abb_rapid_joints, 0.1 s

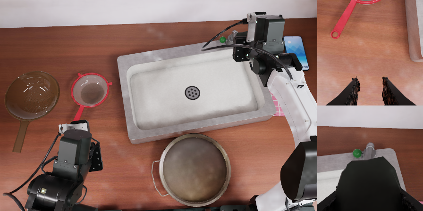R joints 2 101 83 -25 4 -1, 498 -245 220, 74 -4 -67, -1 -100 5, 47. L joints -16 41 43 -59 -12 -17, 197 232 177, 56 6 -83, 10 -100 0, 21. Camera 19 34 909, 38 -1 -93, -4 -100 -1
T_ROB_R: MoveAbsJ [2.1,100.6,82.9,-24.9,3.6,-0.7], vmax, fine, tool0;
T_ROB_R: g_MoveTo 47.3;
T_ROB_L: MoveAbsJ [-16.1,41.3,42.7,-58.8,-12.0,-17.3], vmax, fine, tool0;
T_ROB_L: g_MoveTo 21.4;

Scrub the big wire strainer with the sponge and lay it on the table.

T_ROB_R: MoveAbsJ [0.6,99.4,79.6,-21.7,1.9,-1.8], vmax, fine, tool0;
T_ROB_R: g_MoveTo 5.6;
T_ROB_L: g_MoveTo 21.5;
